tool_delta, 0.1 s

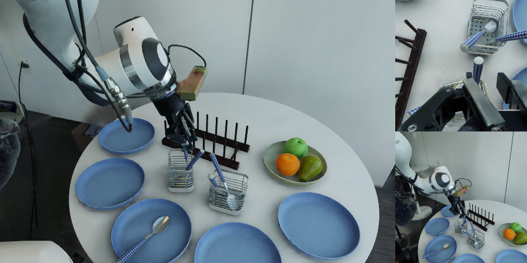R -18 510 632, 40 91 -8, -23 1 -97, 36. Camera 710, 0 60 80, 100 0 0

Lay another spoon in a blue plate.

R501498500500501501499
